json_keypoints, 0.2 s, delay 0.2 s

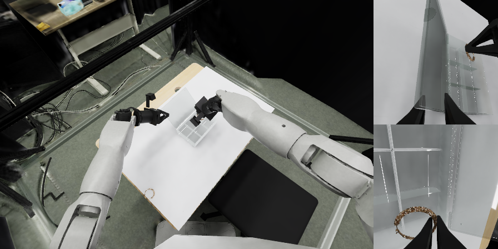R 660 12 76, 27 36 -89, 55 71 45, 5. L 625 176 104, 44 -73 -53, -51 -69 52, 21. Base. Camera 154 60 865, 48 1 -87, 3 -100 0
{"right": {"points": [627.6, -31.2, 183.6, 652.8, 3.4, 70.8, 666.6, 21.2, 82.1]}, "left": {"points": [572.5, 263.4, 168.2, 614.2, 162.1, 115.0, 635.3, 190.2, 93.8]}, "base": [0.0, 0.0, 0.000]}

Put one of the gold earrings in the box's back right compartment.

{"right": {"points": [634.9, -38.3, 175.1, 661.5, -1.7, 63.5, 672.5, 12.4, 72.6]}, "left": {"points": [572.6, 263.5, 168.1, 614.1, 162.1, 115.1, 635.3, 190.3, 93.8]}, "base": [-0.4, 0.0, 0.000]}
